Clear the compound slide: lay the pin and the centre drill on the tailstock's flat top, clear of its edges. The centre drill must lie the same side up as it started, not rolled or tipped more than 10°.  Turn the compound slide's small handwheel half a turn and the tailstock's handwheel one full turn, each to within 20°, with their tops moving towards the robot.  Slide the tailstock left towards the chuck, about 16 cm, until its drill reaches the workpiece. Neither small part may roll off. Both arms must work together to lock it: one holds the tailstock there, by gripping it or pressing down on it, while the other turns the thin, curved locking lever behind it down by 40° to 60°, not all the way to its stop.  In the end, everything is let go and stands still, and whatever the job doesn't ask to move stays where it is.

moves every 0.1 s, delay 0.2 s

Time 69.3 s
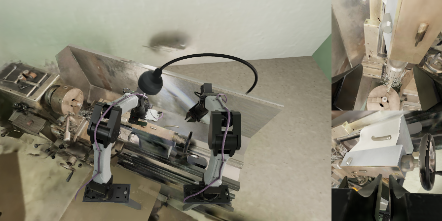C559 R531726375471593520564535431011 L458738384505599511477512403084

R493503501497497504500 L494514475487507507500
R493504500497498503500 L494514475487507507500
R494504500497498503500 L494512477488507506500
R494504501497499503500 L495507481490506504500
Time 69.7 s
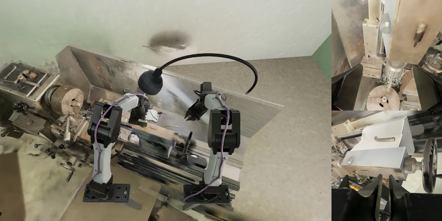C559 R530726376470593521565536433011 L458740383503600508475508404084

R494504501497499503500 L495501487493504503500
R494504501497499503500 L496499489495502502500
R494504501497499503500 L496500490495502502500
R494504501497499503500 L496500490495501502500
